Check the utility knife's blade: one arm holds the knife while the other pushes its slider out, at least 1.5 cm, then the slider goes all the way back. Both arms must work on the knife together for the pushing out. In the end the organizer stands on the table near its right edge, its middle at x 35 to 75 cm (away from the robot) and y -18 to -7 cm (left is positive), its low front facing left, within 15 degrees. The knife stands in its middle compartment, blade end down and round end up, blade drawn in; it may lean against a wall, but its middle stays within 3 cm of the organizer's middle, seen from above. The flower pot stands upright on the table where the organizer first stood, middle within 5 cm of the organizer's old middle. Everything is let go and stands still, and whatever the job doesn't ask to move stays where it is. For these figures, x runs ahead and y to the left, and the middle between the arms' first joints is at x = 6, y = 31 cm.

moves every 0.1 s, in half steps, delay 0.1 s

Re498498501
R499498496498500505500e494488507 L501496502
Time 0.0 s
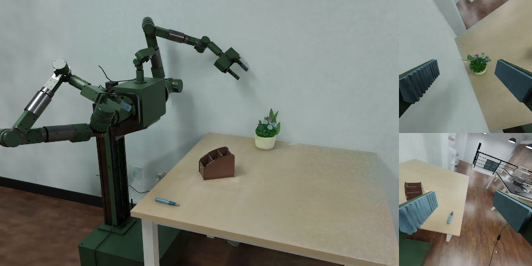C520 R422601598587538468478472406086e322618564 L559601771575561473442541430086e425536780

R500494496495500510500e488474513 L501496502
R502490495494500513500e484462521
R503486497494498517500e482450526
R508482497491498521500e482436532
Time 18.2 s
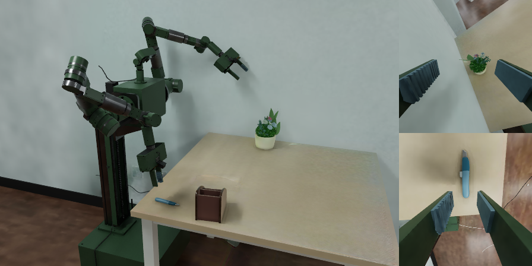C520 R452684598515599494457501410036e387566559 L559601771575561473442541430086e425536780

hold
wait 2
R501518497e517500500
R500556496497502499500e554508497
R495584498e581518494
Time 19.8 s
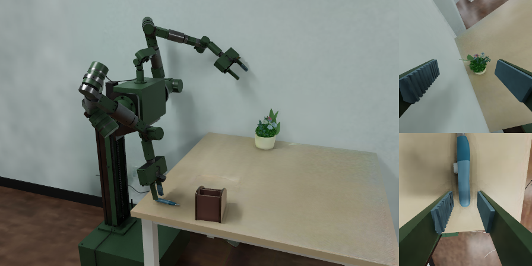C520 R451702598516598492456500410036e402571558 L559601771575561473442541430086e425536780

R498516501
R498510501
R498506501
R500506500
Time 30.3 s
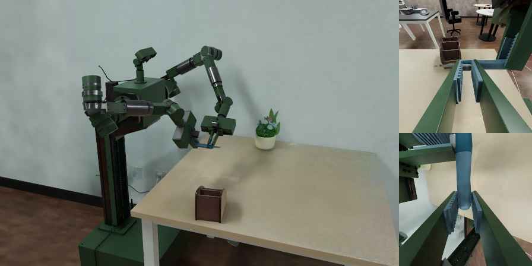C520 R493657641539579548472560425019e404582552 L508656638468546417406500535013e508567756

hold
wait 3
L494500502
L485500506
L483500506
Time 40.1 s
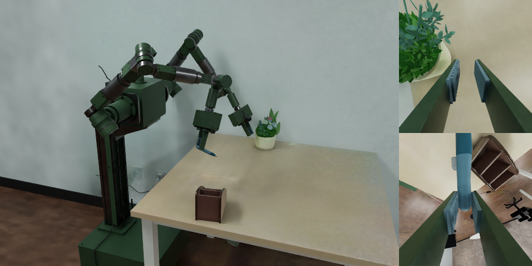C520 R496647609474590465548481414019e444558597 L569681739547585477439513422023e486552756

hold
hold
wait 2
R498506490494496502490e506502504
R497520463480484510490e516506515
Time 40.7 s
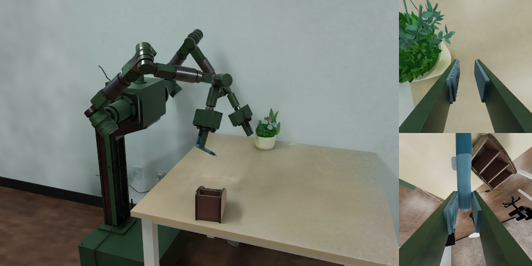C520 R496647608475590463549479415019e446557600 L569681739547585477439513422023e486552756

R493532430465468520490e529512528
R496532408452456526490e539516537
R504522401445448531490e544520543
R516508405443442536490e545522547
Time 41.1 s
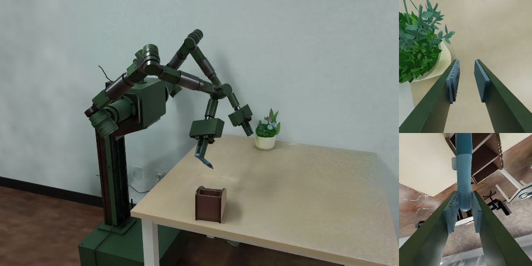C520 R496653590478567430576467444019e452560606 L569681739547585477439513422023e486552756

R528494419444442538490e544524550
R535486444451450535490e537522544
R532486465462460529490e530520536
R522492483477476517490e517512522
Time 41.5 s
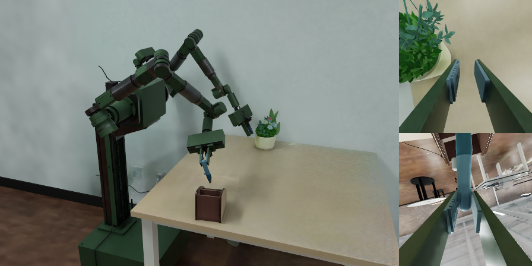C520 R502651576496533406597477488019e459564614 L569681739547585477439513422023e486552756

R509496495491492505490e508504510
hold
hold
hold
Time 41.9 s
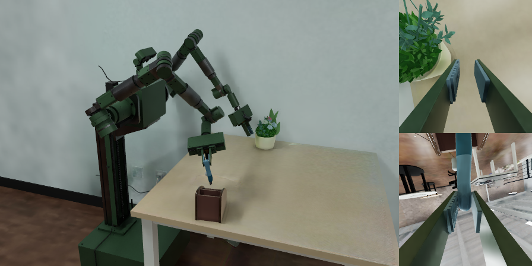C520 R503651576499529404598479492019e463568616 L569681739547585477439513422023e486552756

hold
R504532500e517522500
R508602499e554576501
R505656502e575616502
R500632504e559600504
R497564503e527548503
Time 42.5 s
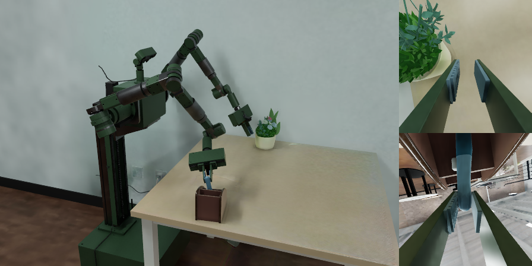C520 R503676576498530405598480492019e471580616 L569681739547585477439513422023e486552756

R498512501
hold
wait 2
R500504500
R500506500
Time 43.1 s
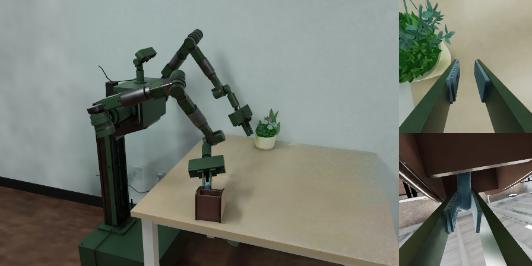C520 R503677576498530405598480492019e474585616 L569681739547585477439513422023e486552756

R500506500
R498506501
R497506499
R499506498
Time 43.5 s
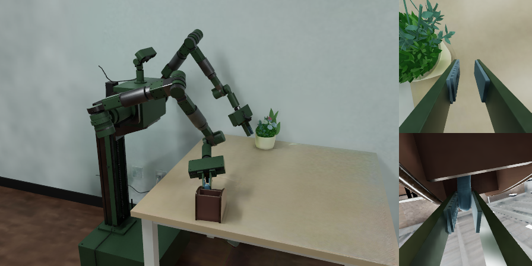C520 R503678576498530404598480492019e474586616 L569681739547585477439513422023e486552756

R500506500
R498506501
R498506501
R500504500
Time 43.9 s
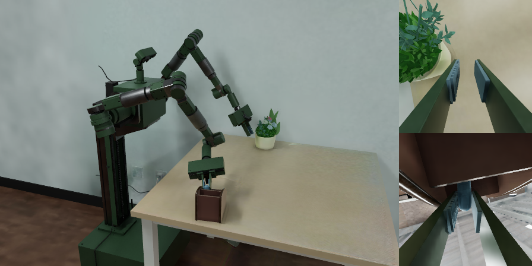C520 R503679576498529404598480492019e474587616 L569681739547585477439513422023e486552756

R499504498
R499506498
R497506499
R497504499e500508489
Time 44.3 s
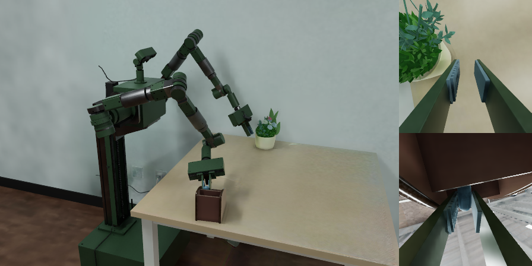C520 R503680576498529404598480492019e475587616 L569681739547585477439513422023e486552756

Re500506489
hold
hold
hold
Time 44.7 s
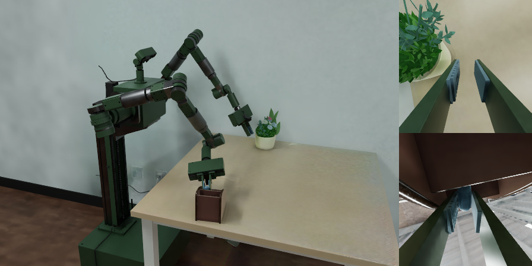C520 R503680576499528404598479492019e475588615 L569681739547585477439513422023e486552756

R500500500500500500514
R500500500500500500506
hold
hold
hold
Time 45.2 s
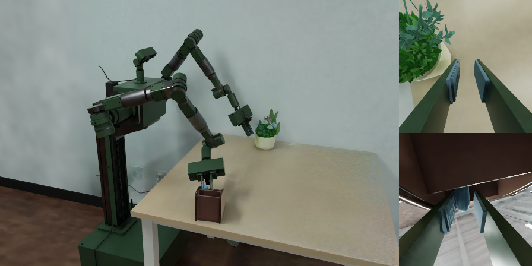C520 R503680576499528404598479493026e474588615 L569681739547585477439513422023e486552756

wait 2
R500488500
R498476501
R498472501
R498478501
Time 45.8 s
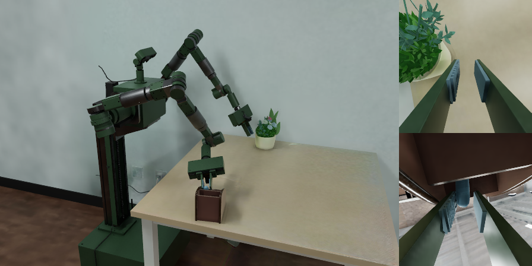C520 R503677576499529404598479493026e473585615 L569681739547585477439513422023e486552756

R500478500
R500474500
R500470500
R500474500
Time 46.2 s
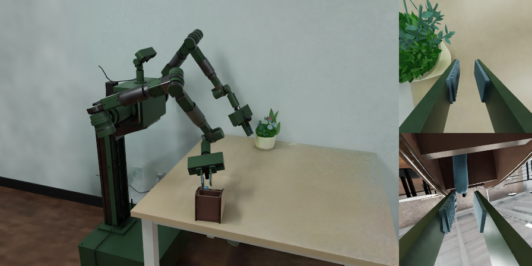C520 R503672576499529404598479493026e472582615 L569681739547585477439513422023e486552756

R500486500
hold
hold
hold
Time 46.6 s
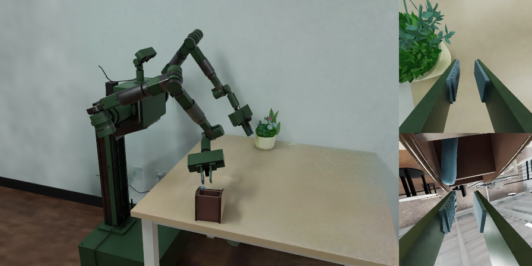C520 R503670576499529404598479493026e469578614 L569681739547585477439513422023e486552756

R503490486499496498500e493490494
R510464452496484495500e473464478
R512432412491472493500e445432461
R503410392491462493500e417410448
R487404396492456496500e391398442
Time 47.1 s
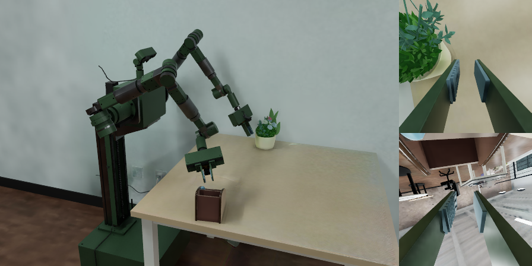C520 R504658560519524405596476513026e459567608 L569681739547585477439513422023e486552756

R469416416496454501500e374402442
R454440445502456506500e367414447
R447462473507460508500e373430457
R450482493507468506500e395452469
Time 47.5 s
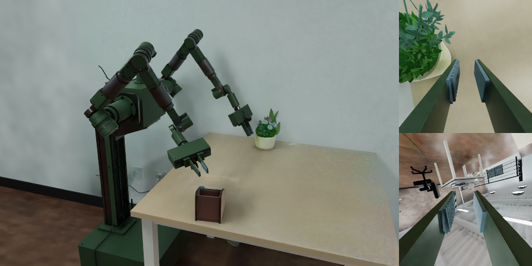C520 R496646548548526416588479543026e436551598 L569681739547585477439513422023e486552756

R466494500506482504500e437476481
R485498501503494501500e474490493
hold
hold
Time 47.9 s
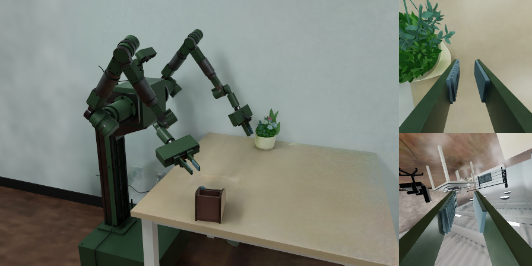C520 R492644548554529421584479550026e425546595 L569681739547585477439513422023e486552756

hold
hold
L520502501e523500517
L563506509e567504541
L594512525e594514559
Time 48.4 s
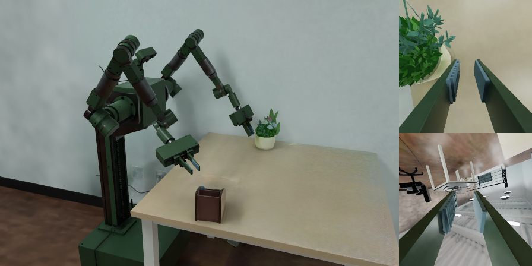C520 R492644548554529421584479550026e425546595 L575681738547585477439513422023e491553759

L582514531e578516550
L537508518e537510525
L506502504
hold
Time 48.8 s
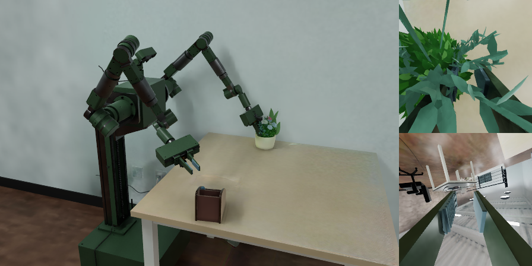C520 R492644548554529421584479550026e425546595 L586682743548585477439513422023e502555766

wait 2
L501510502
L503518501
L503522501
L501522502e512512493
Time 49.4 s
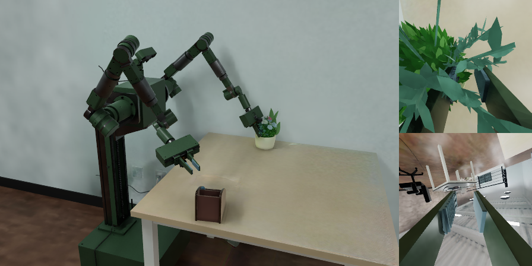C520 R492644548554529421584479550026e425546595 L586685743547585477439513422023e502556765

L500512500e510506505
L500506500
L501506502
L500506500
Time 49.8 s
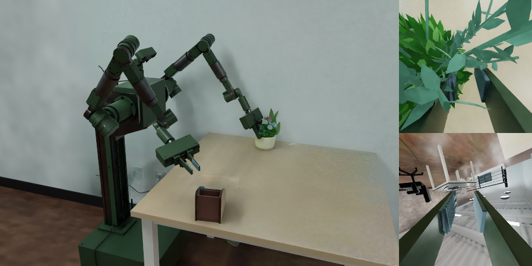C520 R492644548554529421584479550026e425546595 L586687743547585477439513422023e504557764

L500506500
L500504500500500500477
L500502500500500500477e505498509
L500500500500500500492e506496511
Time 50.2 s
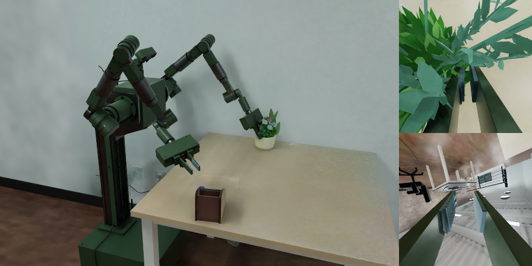C520 R492644548554529421584479550026e425546595 L586688743548585477439513422007e504558763

L500500500500500500494
L500500500500500500494
L500500500500500500494
L500488500
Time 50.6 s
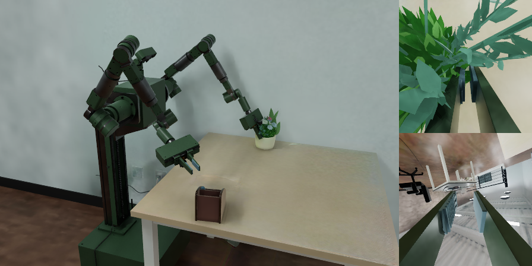C520 R492644548554529421584479550026e425546595 L586688743548585477439513422007e504557765

L500476500
L500470500
L503468501
L503468501
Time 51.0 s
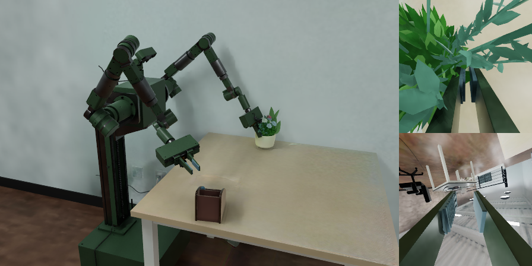C520 R492644548554529421584479550026e425546595 L585684743547585477439512421006e505554771

L503478501
L503490501e494496500
Le490500485
hold
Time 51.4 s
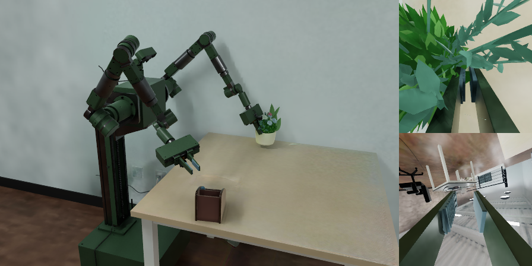C520 R492644548554529421584479550026e425546595 L585681743546585477439512422006e506551776

hold
hold
hold
hold
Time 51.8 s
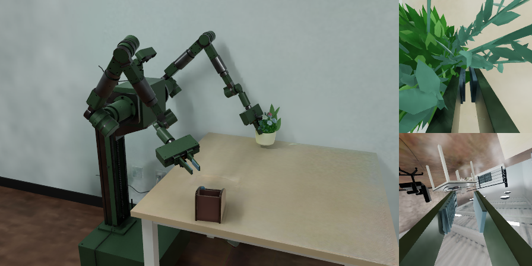C520 R492644548554529421584479550026e425546595 L585681743547585477439512422006e504551774

L478498451500518500494e492500490
L408496332500562500494e473500463
L305496216501608502494e451502431
L358498312501572502494e465502451
L307502320500584500494e460506449
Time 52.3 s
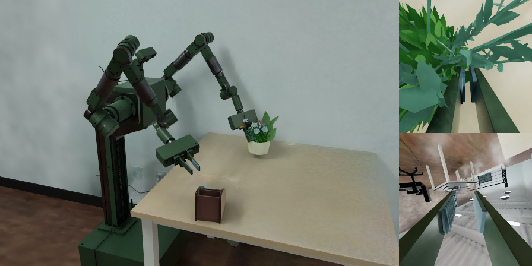C520 R492644548554529421584479550026e425546595 L557680703527586456407510464006e498552765

L206504282501620497494e440510430
L278504356499582503495e457508452
L329504423500562500495e465508464
L345502438499556498495e469506469
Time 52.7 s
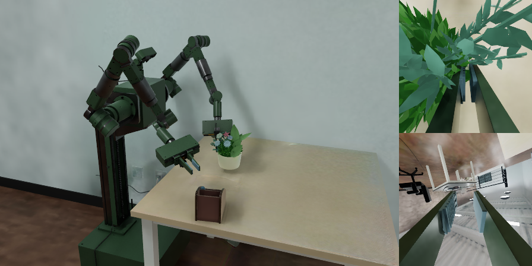C520 R492644548554529421584479550026e425546595 L515680673499585448404514525006e490553756

L401502464501532502495e483504483
L489502498
hold
hold
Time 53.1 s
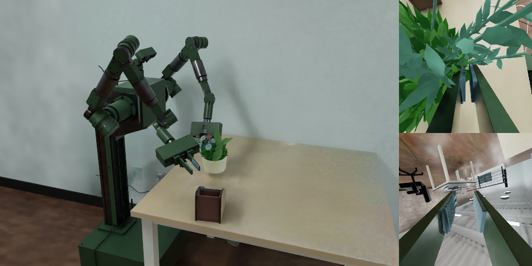C520 R492644548554529421584479550026e425546595 L501681669489586449409512539006e487554754

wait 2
L500508500
L500514500
L500514500e533510509
L500512500e536510512
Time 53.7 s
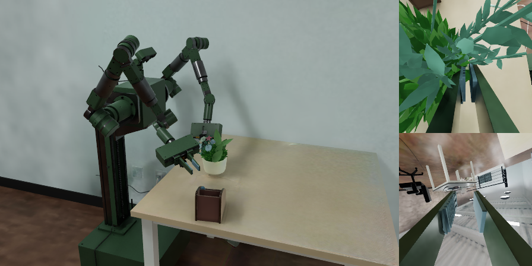C520 R492644548554529421584479550026e425546595 L501683669489586449409512539006e490555754

L502512499
L500510500
L500510500
L500508500
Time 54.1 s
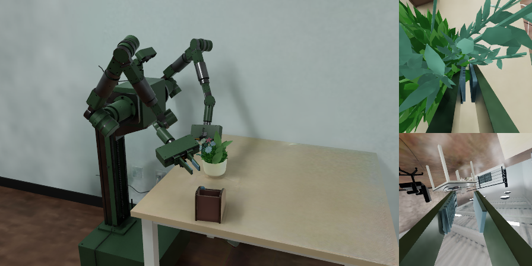C520 R492644548554529421584479550026e425546595 L501685669489586449409512539006e494557755

L498508501e522508509
L500508500e525508510
L500506500
L500506500
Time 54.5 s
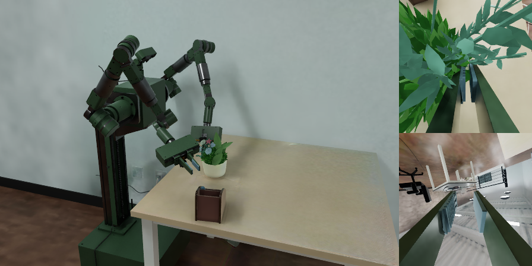C520 R492644548554529421584479550026e425546595 L501686669489586449409512539006e497558756

L500504500
L500504500
L500506500
L500508500e517508505
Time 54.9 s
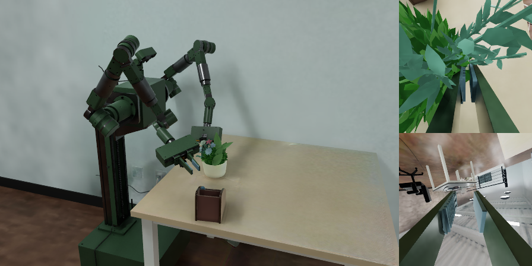C520 R492644548554529421584479550026e425546595 L501687669490585449409512539006e499559756

L500506500e517506506
L500506500
L500506500
L501508502
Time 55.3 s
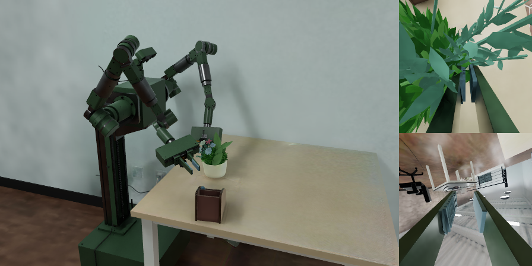C520 R492644548554529421584479550026e425546595 L501687669489585449409512539006e501560757

L501506502
hold
hold
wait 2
L498502501500498500514
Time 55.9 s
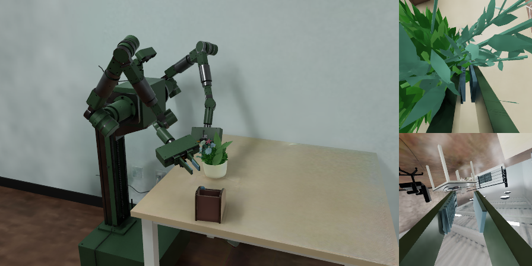C520 R492644548554529421584479550026e425546595 L502687668489585448409512539006e502560757

L500502500500498500512
L500502500500500500505
hold
hold
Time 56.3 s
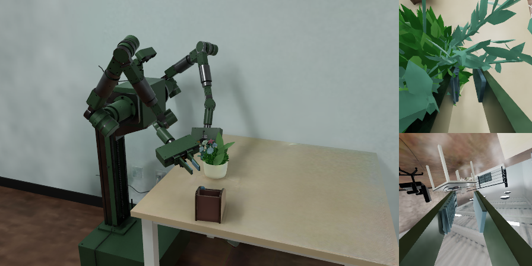C520 R492644548554529421584479550026e425546595 L502688669490585448409513539018e501560757

hold
L498488501
L496476501
L498472501
L498470501
L498470501
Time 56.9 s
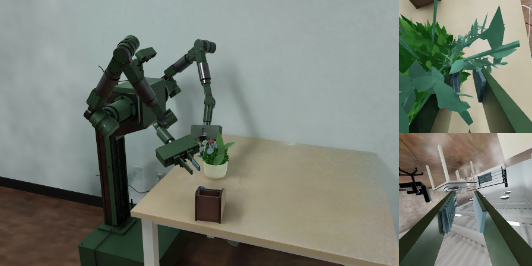C520 R492644548554529421584479550026e425546595 L501683669490585448409513539018e498557758

L498476501
L498488501e499494509
Le507500506
hold
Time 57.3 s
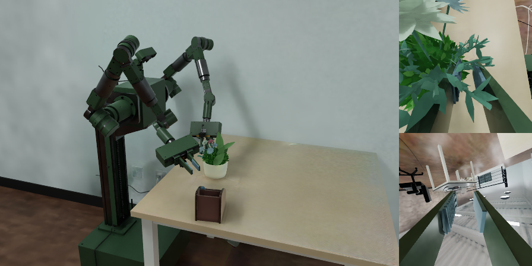C520 R492644548554529421584479550026e425546595 L501680669490585449409513539018e495554759

hold
hold
L485482506e484484508
L447444519e443450525
L419424534e409430538
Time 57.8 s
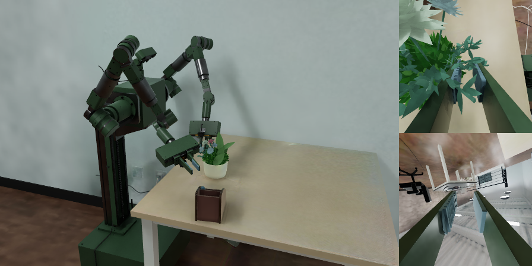C520 R492644548554529421584479550026e425546595 L496676671490585449409512539018e491551761

L433438531e419444534
L471472515e461476516
L496494501
hold
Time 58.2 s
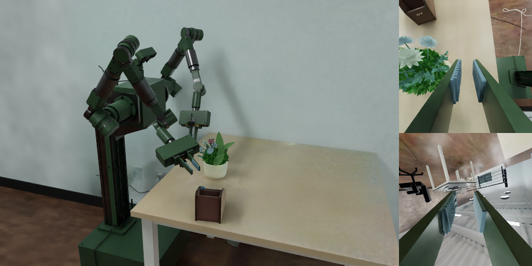C520 R492644548554529421584479550026e425546595 L487668675490585449409513539018e480543765

hold
hold
hold
hold
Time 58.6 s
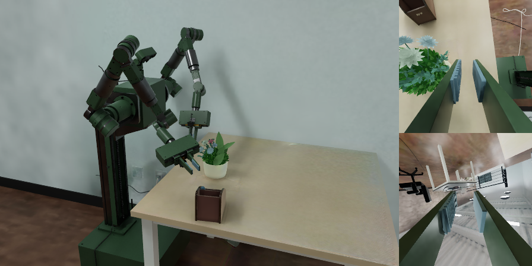C520 R492644548554529421584479550026e425546595 L487668675490585449409513539018e480543765

hold
hold
hold
hold
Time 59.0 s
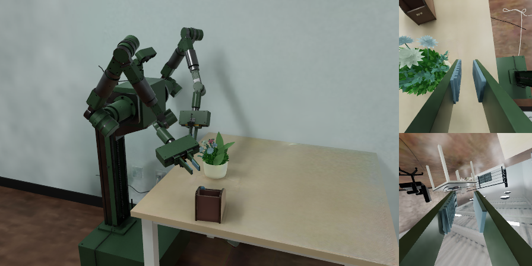C520 R492644548554529421584479550026e425546595 L487668675490585449409513539018e480543765

hold
hold
hold
hold
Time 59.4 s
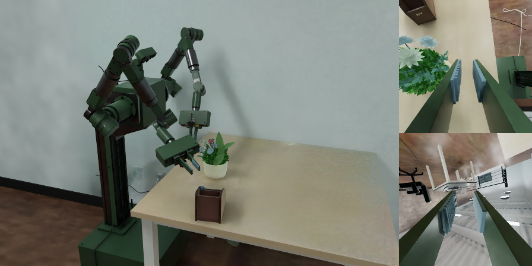C520 R492644548554529421584479550026e425546595 L487668675490585449409513539018e480543765

done
